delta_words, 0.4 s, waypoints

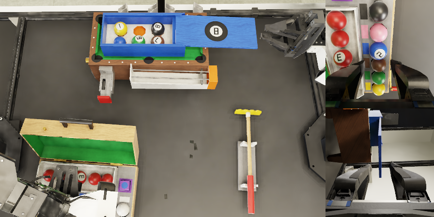R 248 629 407, -100 -6 0, 6 -100 0, 30. L -201 695 14, 3 100 -1, -7 0 -100, 41. Camera 782, -1 95 33, 100 1 0

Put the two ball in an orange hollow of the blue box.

R right 0 tipaway 0 close 1 L right 4 up 1 near 1 tipright 1 open 1
